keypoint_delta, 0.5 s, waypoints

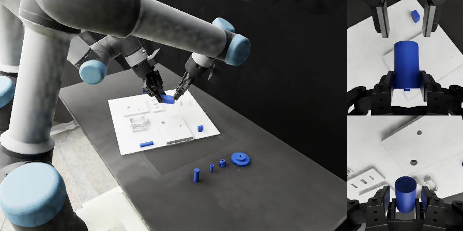R 18 504 867, -48 87 11, -23 0 -97, 40. L -48 528 883, 48 87 -11, -24 0 -97, 31. Camera 660, 0 57 82, 100 0 0

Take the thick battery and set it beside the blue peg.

R501500499498499498500499506 L477446516515500556492500497
